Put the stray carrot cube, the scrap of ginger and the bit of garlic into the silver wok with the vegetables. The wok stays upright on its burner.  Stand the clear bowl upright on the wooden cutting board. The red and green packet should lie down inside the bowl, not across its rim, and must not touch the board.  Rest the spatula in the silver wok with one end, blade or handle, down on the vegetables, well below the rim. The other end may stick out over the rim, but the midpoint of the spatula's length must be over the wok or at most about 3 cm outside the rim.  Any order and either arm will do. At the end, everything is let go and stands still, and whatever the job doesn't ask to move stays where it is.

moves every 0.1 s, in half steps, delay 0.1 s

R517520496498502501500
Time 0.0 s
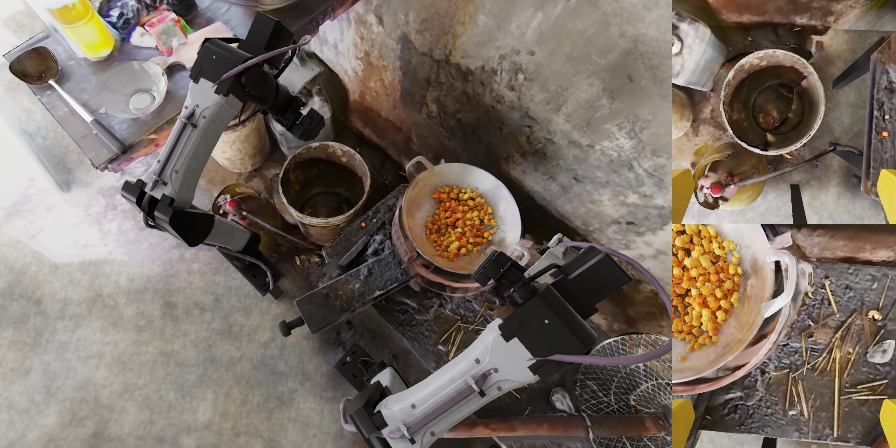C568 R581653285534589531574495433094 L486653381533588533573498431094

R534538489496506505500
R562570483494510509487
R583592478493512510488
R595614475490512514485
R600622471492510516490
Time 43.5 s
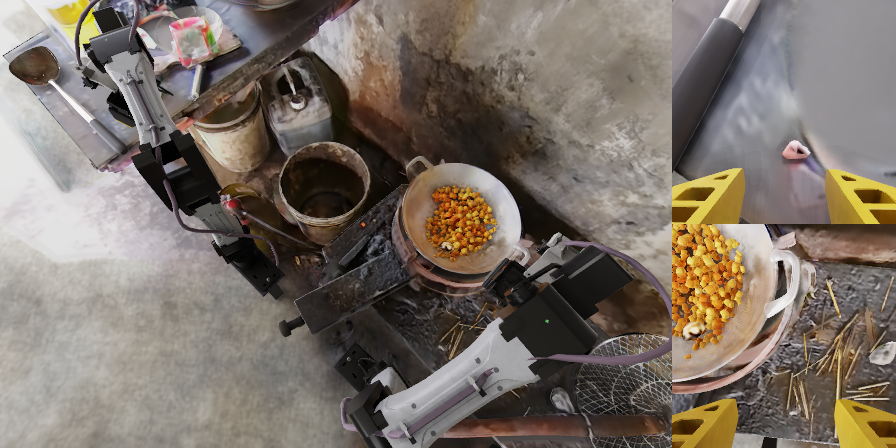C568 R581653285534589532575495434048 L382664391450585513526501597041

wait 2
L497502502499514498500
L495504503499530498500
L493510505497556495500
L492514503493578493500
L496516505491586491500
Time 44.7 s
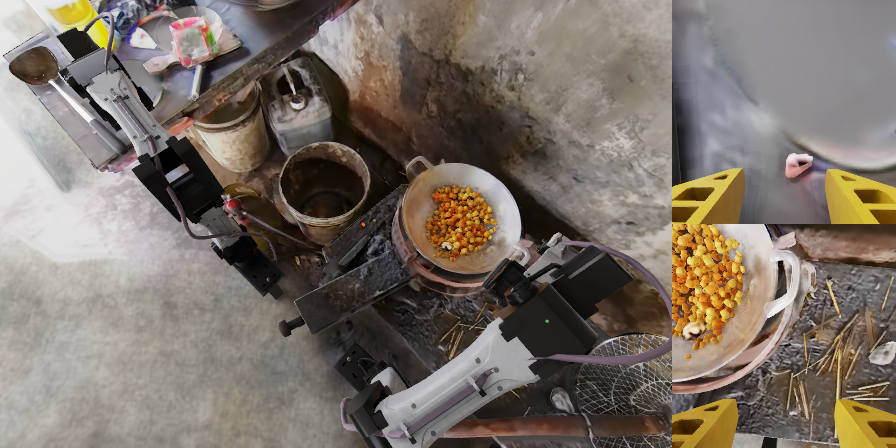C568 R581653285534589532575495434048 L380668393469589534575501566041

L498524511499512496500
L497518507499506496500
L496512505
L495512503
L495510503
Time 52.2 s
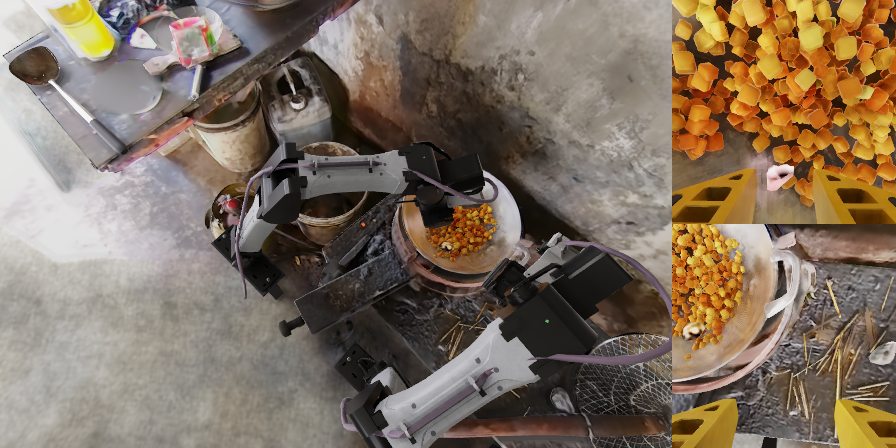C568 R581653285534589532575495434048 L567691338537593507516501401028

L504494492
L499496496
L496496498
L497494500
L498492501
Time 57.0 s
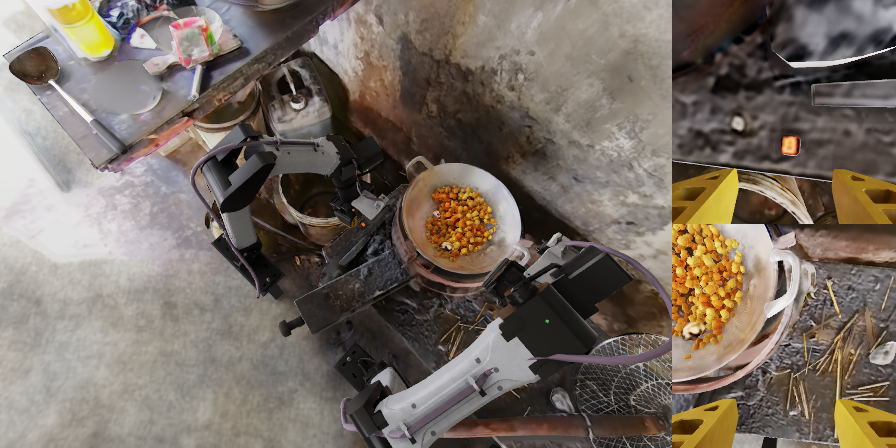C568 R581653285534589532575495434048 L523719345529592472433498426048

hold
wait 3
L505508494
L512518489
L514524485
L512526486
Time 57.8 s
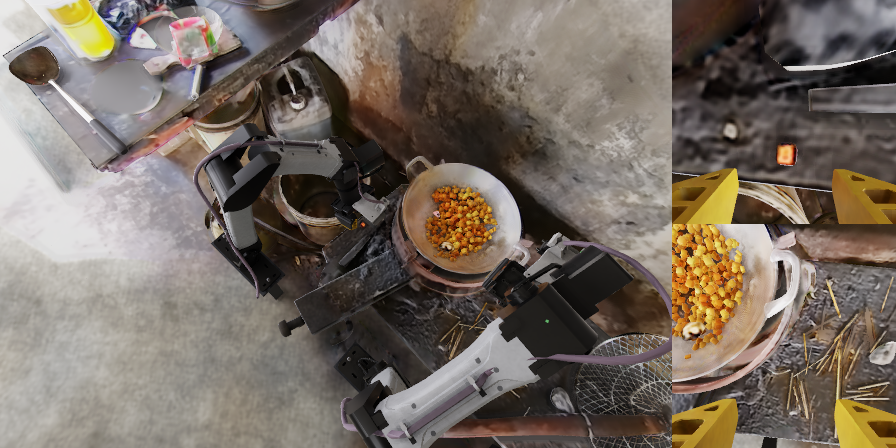C568 R581653285534589532575495434048 L523722343528592471433497426048

L507524490
L505522494
L502514496
L502508499
hold
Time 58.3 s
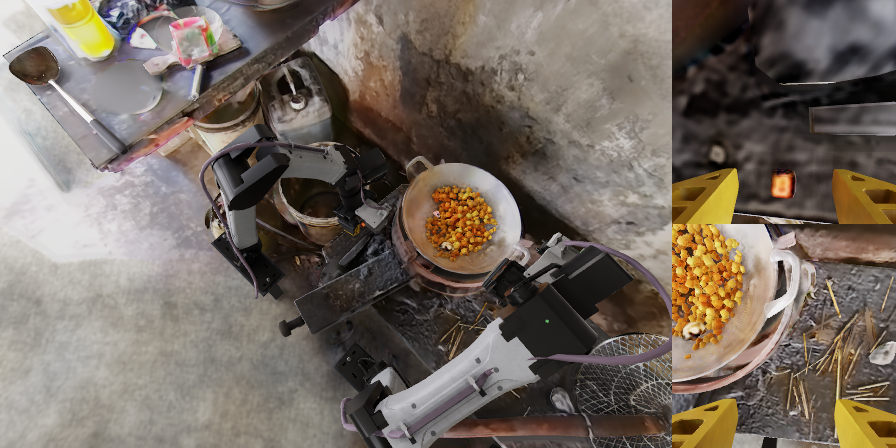C568 R581653285534589532575495434048 L525726342527592470433496426048

hold
L501502502500498497468
L501502502500498497468
L500502500500500500484
hold
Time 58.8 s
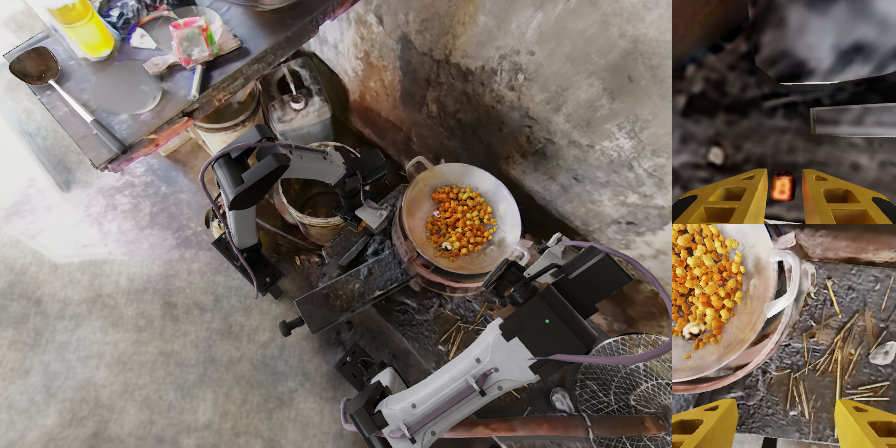C568 R581653285534589532575495434048 L525726342528591471433496426017

hold
hold
L501498502502500499484
L501498502502500499484
L501498502502500499489
L501498502500500500489
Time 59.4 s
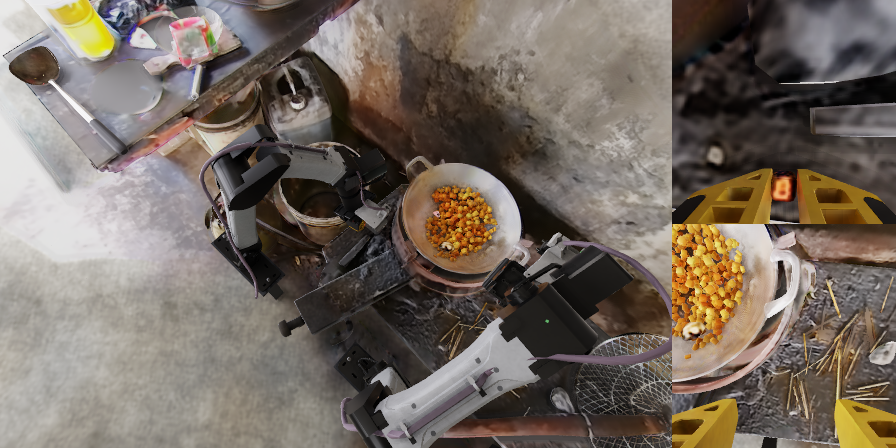C568 R581653285534589532575495434048 L525726342528591471433496426011

L500498500500500500489
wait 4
L495476506
L489456513
L487410524502496496490
L495368538506494488490
L511336539509480481490
L521328529508466480490
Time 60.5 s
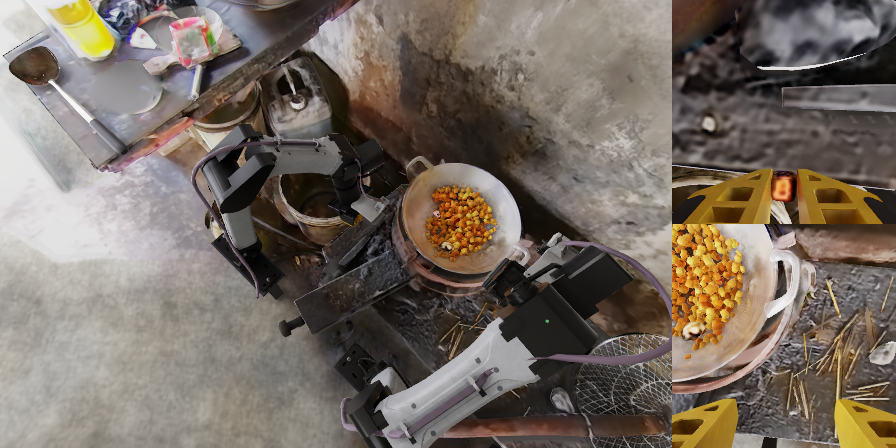C568 R581653285534589532575495434048 L521715342524592469435491424011

L529328514504450482490
L534330503500438486490
L557350484499430491490
L579370463499426496490
L601420448498428501490
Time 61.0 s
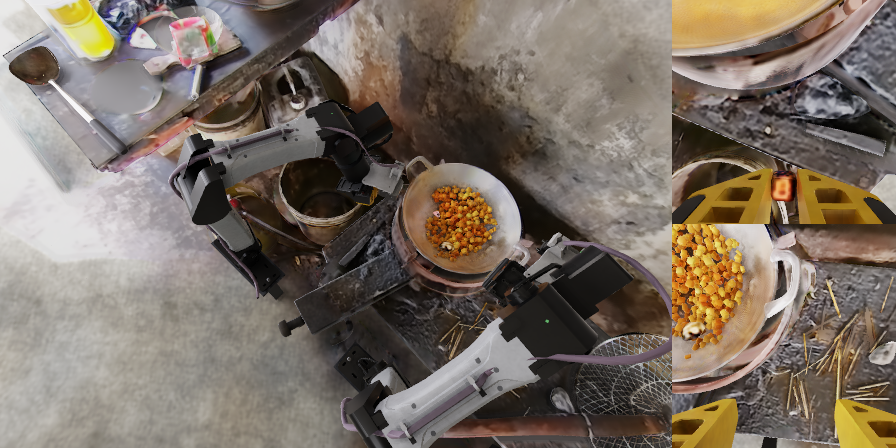C568 R581653285534589532575495434048 L530682342540589480459499409011

L614462446499430508490
L622504450498432514490
L624516457502436513490
L606522474503446508490
L588530486505454504490
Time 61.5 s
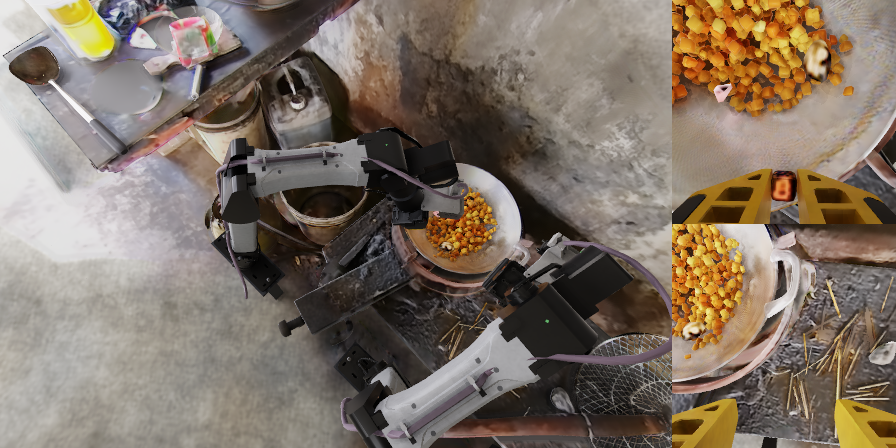C568 R581653285534589532575495434048 L555678326540591492488496401011

L563546507506466501490
L553552516506478498490
L531546520506486498490
L512548516507490503490
L500538514506494505518
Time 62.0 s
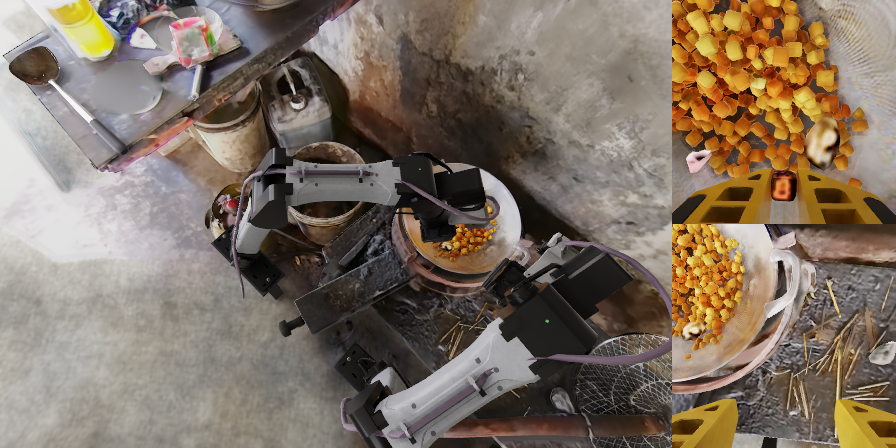C568 R581653285534589532575495434048 L567686325541591498502496400011

L498526514506494505518
L499518513505496504514
L499516513505496504500
L498516511505496504500
L499516513507496503500
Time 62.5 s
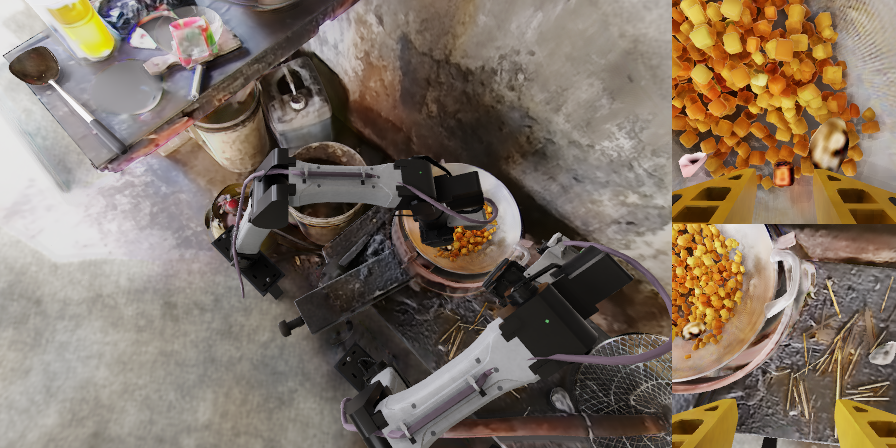C568 R581653285534589532575495434048 L567688325540592498503497400028

L500514510505496504500
L500510507
L501504504
hold
L500496500
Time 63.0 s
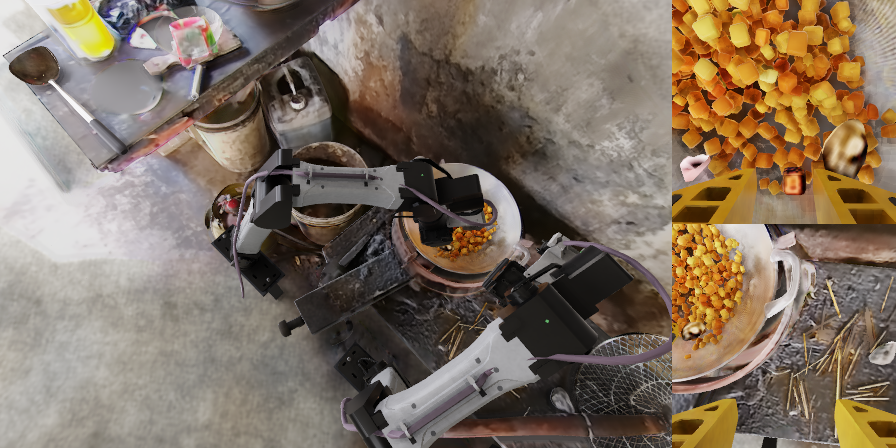C568 R581653285534589532575495434048 L567691326539592501505499400028

L500496500
L500496500
L500496500
L500496500
L500496500
L500496500
L500496500
L500496500
L489474498
L477452499
L461412518500496493500
L449376536501490484500
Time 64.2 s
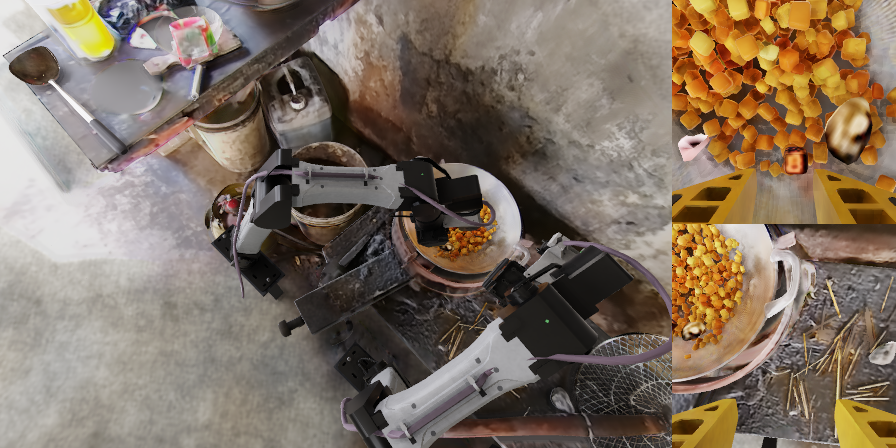C568 R581653285534589532575495434048 L563691326533594501505499400028

L438372578501478477500
L435382619504468470500
L419414638504460478500
L404448631504458485500
L399464623505458489500
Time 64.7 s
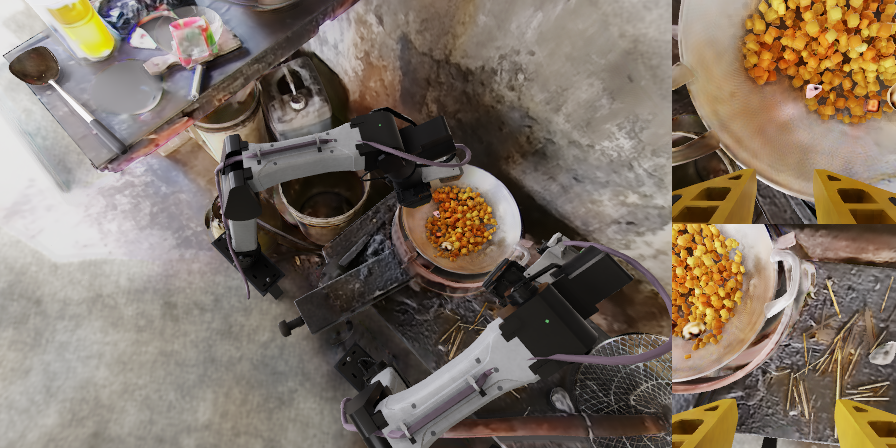C568 R581653285534589532575495434048 L549671346542590510524499403028

L395464621505458489500
L391462624506456488500
L390464622505454489505
L391468619504454492509
L391474616504454495507
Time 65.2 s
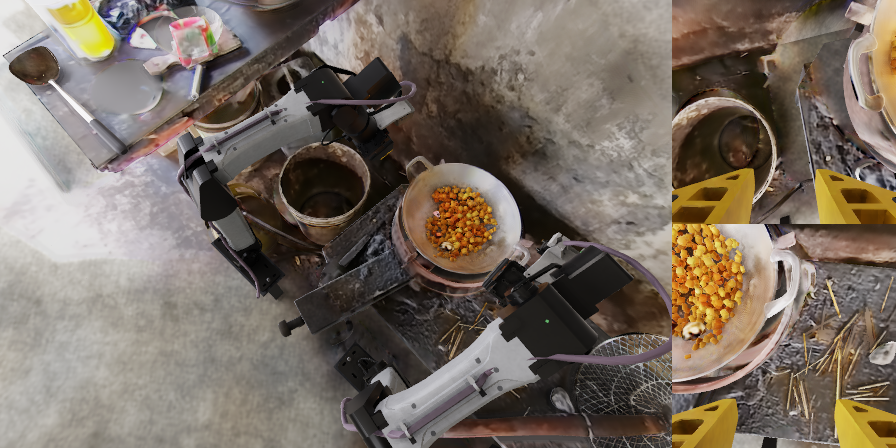C568 R581653285534589532575495434048 L527665374541587526554499416033

L380476604502456499507
L373472597503456498505
L366460588507456495508
L363450577508456494506
L357446565510456493507
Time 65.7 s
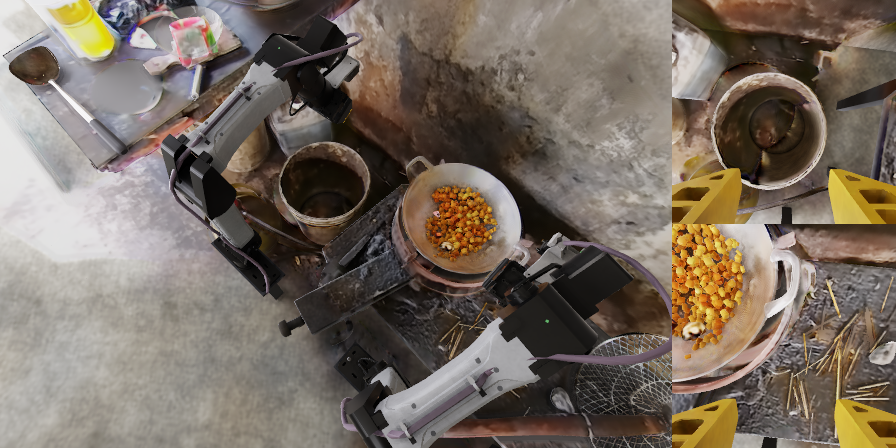C568 R581653285534589532575495434048 L500664398527589536581499441045

L354448557511456495505
L348452541509456496507
L348452531509456496505
L347452515510456497500
L346450504510456497500
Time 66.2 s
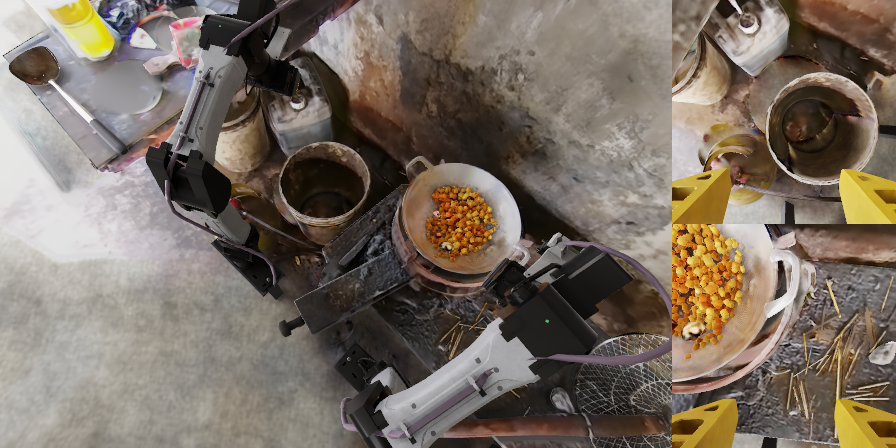C568 R581653285534589532575495434048 L466659411512589544597500475055

L346454487510454497500
L346456479512454499500
L347464474509454499500
L348468473507454500500
L348476473506456501500
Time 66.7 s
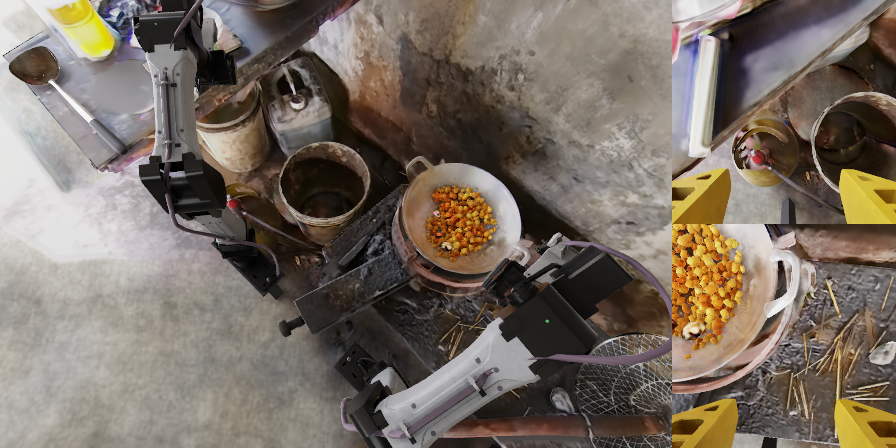C568 R581653285534589532575495434048 L430655409494588547599499514055

L349484477506456501500
L348498473502456499500
L351506466499458498500
L355506451499458498500
L360502440500458500500
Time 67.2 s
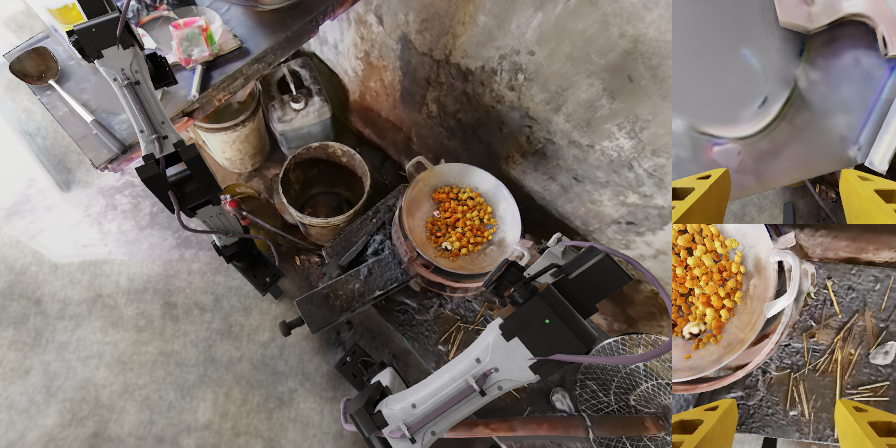C568 R581653285534589532575495434048 L395655401478588541587499549055

L368502427500460500500
L373502421500460500500
L391514440500470500500
L409526464502478499500
L436532496503492500500
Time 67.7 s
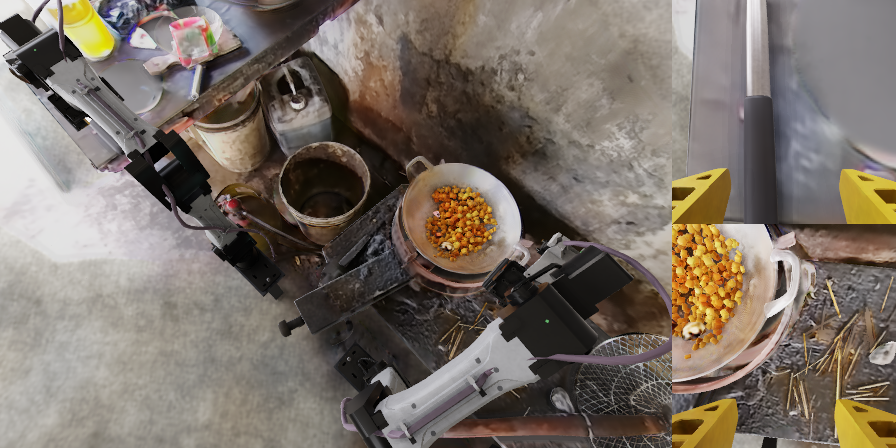C568 R581653285534589532575495434048 L367658385467590530567500574055

L456534514
L480526514
L492522506
L495516503
L497514502
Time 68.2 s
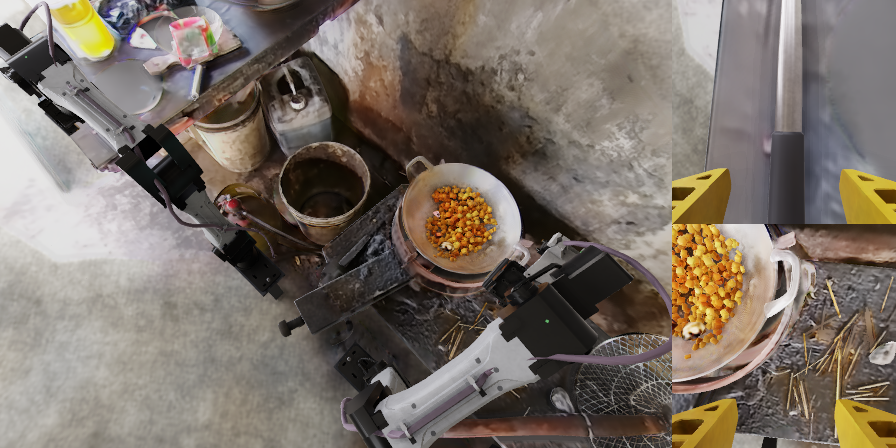C568 R581653285534589532575495434048 L361661386465589530565500576055

L497514502
L497514502
L497510500
L497506500
L497504500
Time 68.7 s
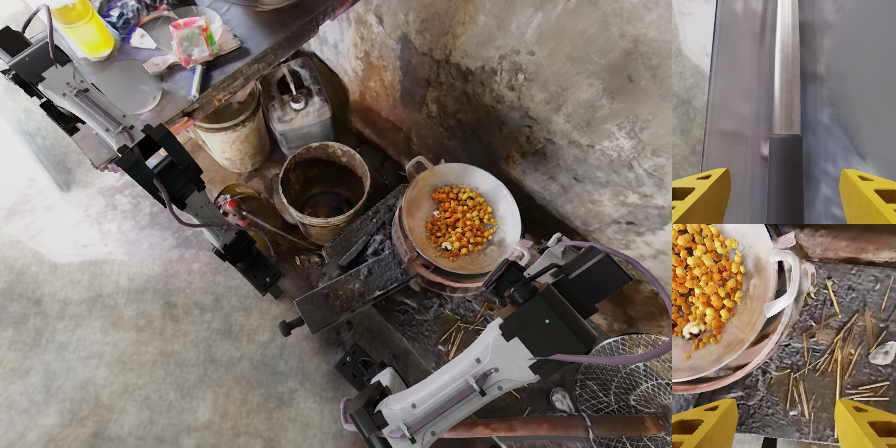C568 R581653285534589532575495434048 L360662386466589531566499575055

hold
hold
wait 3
L492512506
L486526512500502500500
L488536511
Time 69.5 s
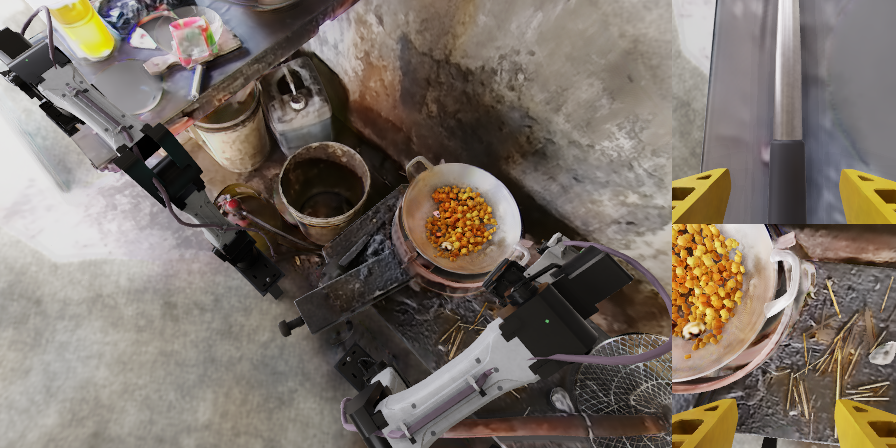C568 R581653285534589531575495434048 L359663387466589531566499575055

L495540506
L500534503
L503528500
L506512498
L506496498
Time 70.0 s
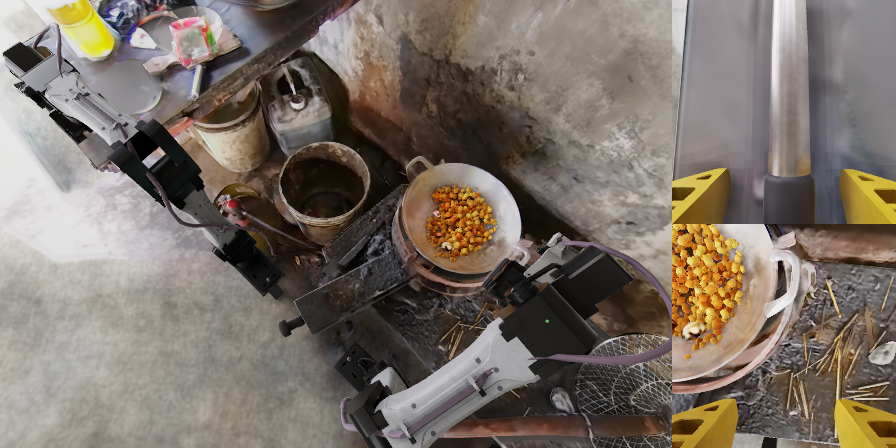C568 R581653285534589531575495434048 L357672388467589531567499575055

L509496496
L508496494
L508496494
L509496496
L509496496
L507496495
L505496497
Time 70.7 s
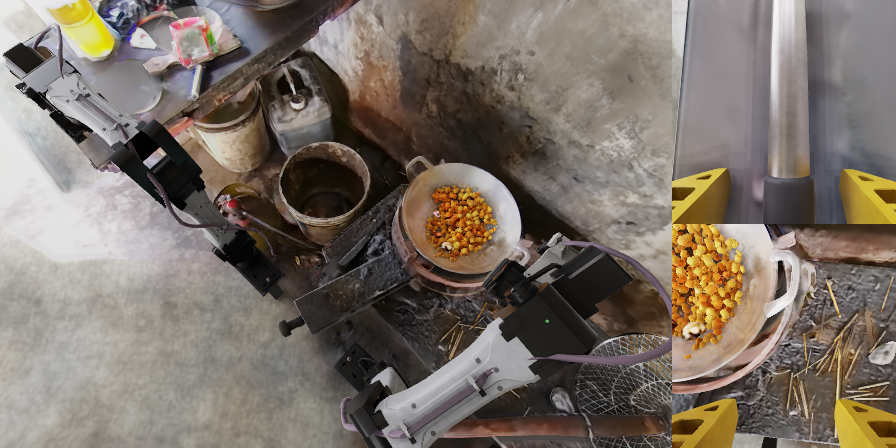C568 R581653285534589531575495434048 L357672388467589531567499575055

L503496498
L503496498
L503496498
L502496499
hold
hold
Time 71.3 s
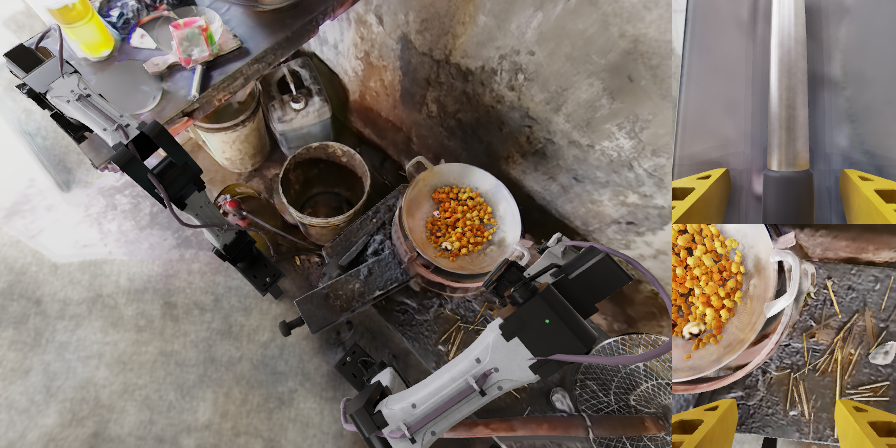C568 R581653285534589531575495434048 L358672388467589531567499574055

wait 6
L501498502501500502473
L500498500501502502473
L500498500501500502487
hold
hold
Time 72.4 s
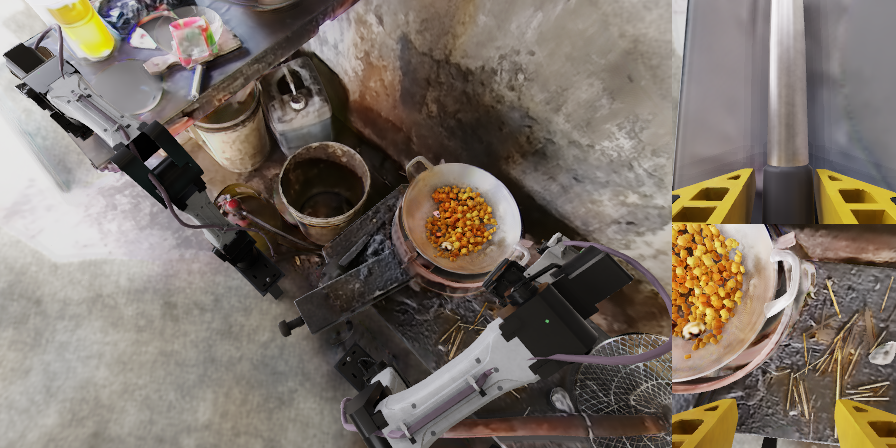C568 R581653285534589531575495434048 L358672388467589531567499574029

hold
L498500501500500500471
L497498502500500500471
L497498502500500500477
L497498502501500502477
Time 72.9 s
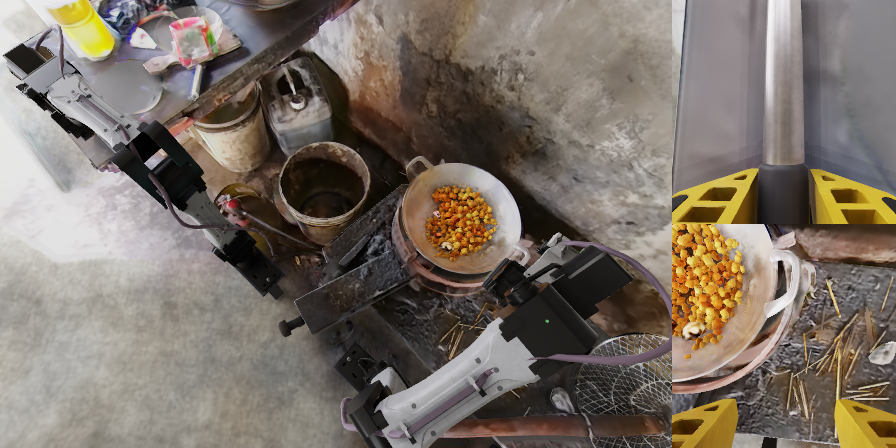C568 R581653285534589531575495434048 L358672388467589531567499574023

L497498502501500502477
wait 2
L502484499
L505470497503500505490
L507452493507500507490
L512432489510500510490
L512426489511500512490
L509424491512500514490
L505442494510500510490
L502460496507500507490
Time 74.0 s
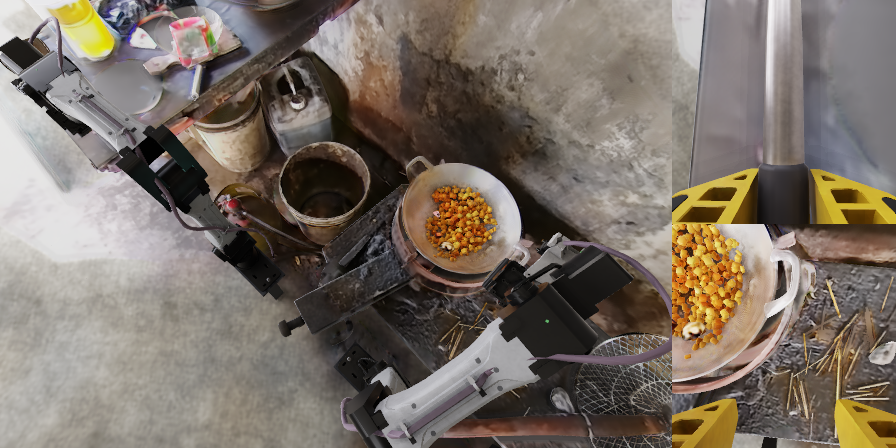C568 R581653285534589531575495434048 L360665386465588533567499574024

L500470497506500505490
L500472497505500504490
L500472497505500504490
L499472498505500504490
L497476500506500505490
L500484500
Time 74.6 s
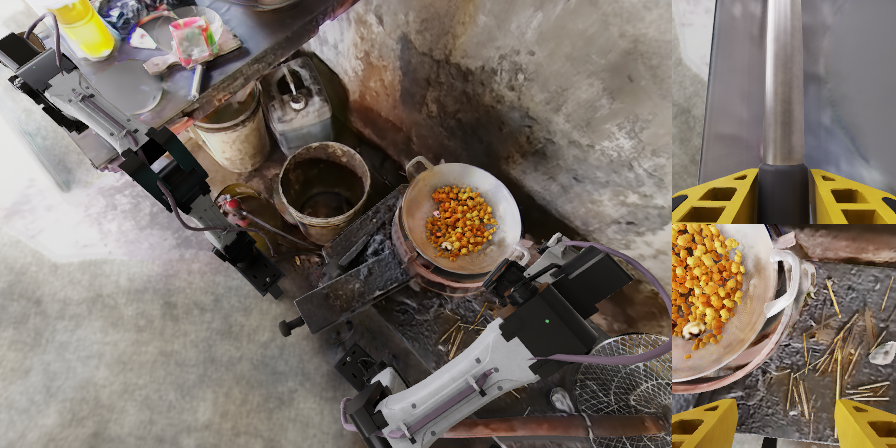C568 R581653285534589531575495434048 L360663386463587534567499574024

L502492499
L501496502
hold
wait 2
L516490484503500505490
L532480470508498511490
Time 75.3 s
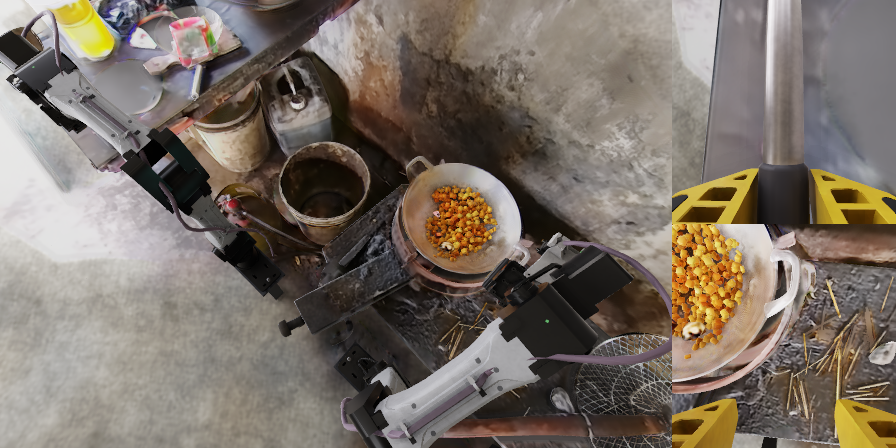C568 R581653285534589531575495434048 L361661386462586535567499574024

L564466442516498518490
L585462423519496521490
L610462430521504522490
L621462449523510523490
L629474502519526516490
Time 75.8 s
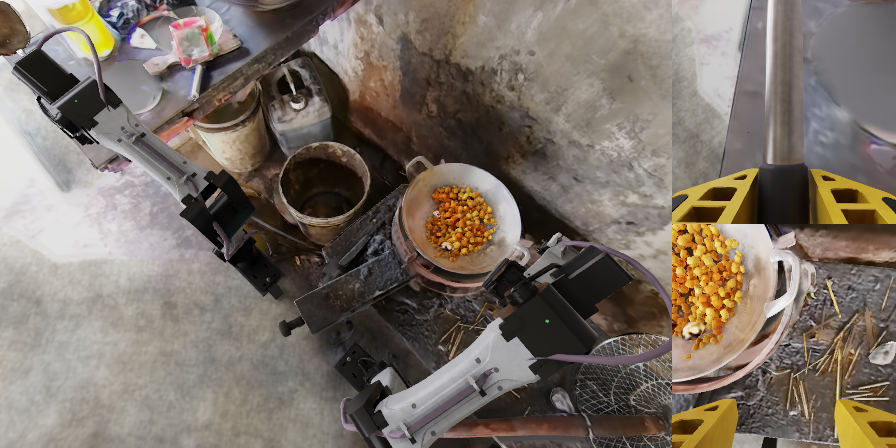C568 R581653285534589531575495434048 L377647372447570547566500575024

L631486550513540508490
L632504578506550501490
L629516578499548496490
L630522570495550493490
L632522561494550495490
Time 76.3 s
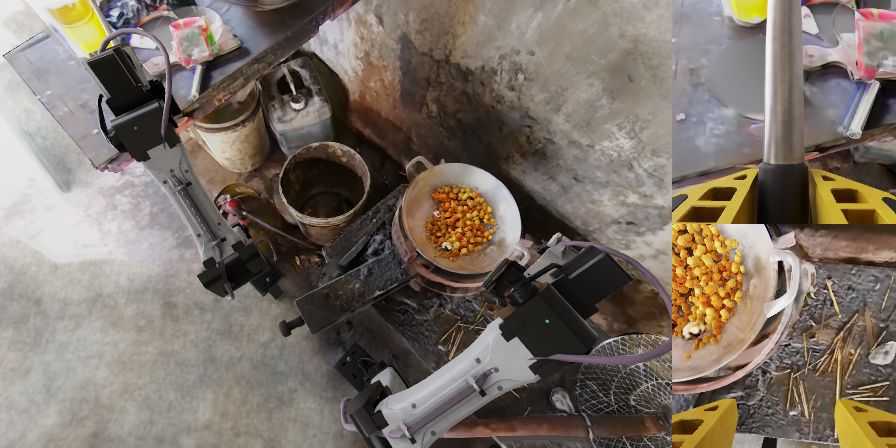C568 R581653285534589531575495434048 L410637381463557573589499546024

L636528551489554495490
L642532544486558498490
L646534526484560499490
L651534516486562500490
L650534490484564502490
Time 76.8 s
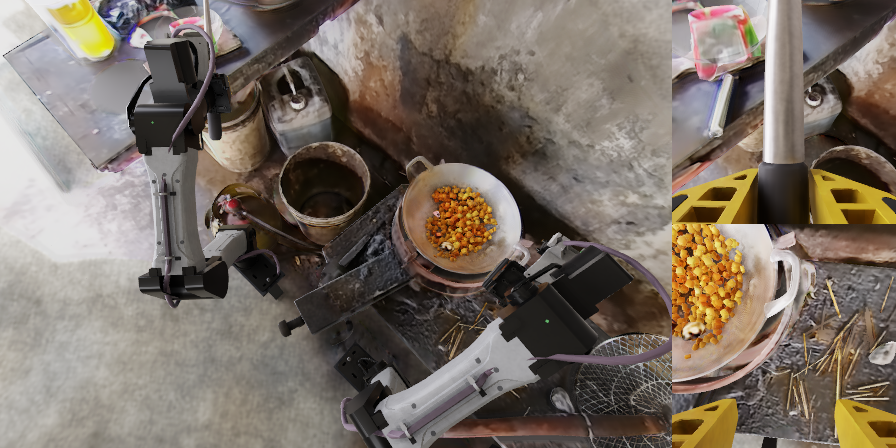C568 R581653285534589531575495434048 L443637389501558582600499500024

L648536471483564504490
L645540452481566508490
L642542441483566510490
L636550433480566514490
L636556428479564519490
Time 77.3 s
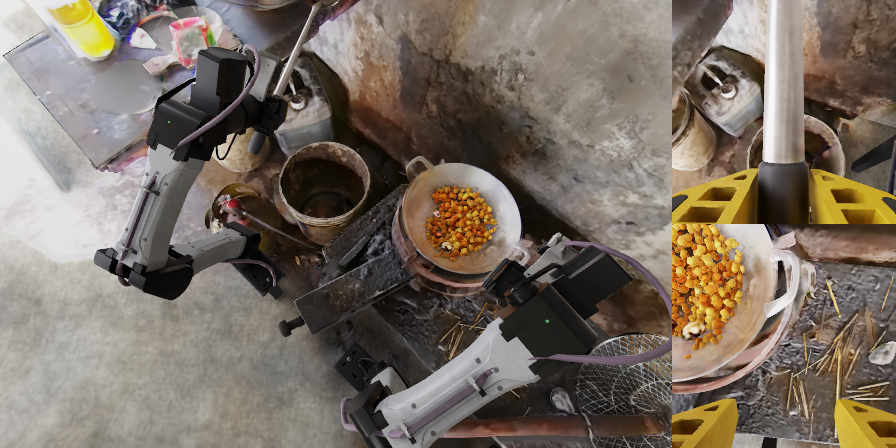C568 R581653285534589531575495434048 L476641378539563567587499450024

L631568422476562525490
L627572420477562526490
L615578416478558531490
L609582405477558533490
L594580387481558535490
